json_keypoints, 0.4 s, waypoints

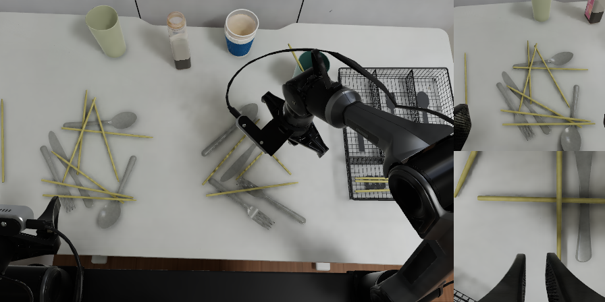R 308 -144 75, 5 -4 -100, 73 68 1, 14. L 114 298 266, 83 0 -56, -2 -100 -4, 100. Camera -1 -1 845, 33 -1 -94, 1 -100 2
{"right": {"points": [302.3, -138.8, 194.7, 295.8, -155.8, 74.8, 320.9, -132.6, 75.1]}, "left": {"points": [14.5, 297.6, 333.7, 112.5, 238.1, 264.2, 115.0, 357.8, 268.4]}}

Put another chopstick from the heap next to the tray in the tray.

{"right": {"points": [310.7, -110.7, 197.7, 307.5, -130.0, 78.1, 330.5, -105.0, 78.2]}, "left": {"points": [14.6, 297.6, 333.8, 112.6, 238.0, 264.2, 115.1, 357.7, 268.5]}}
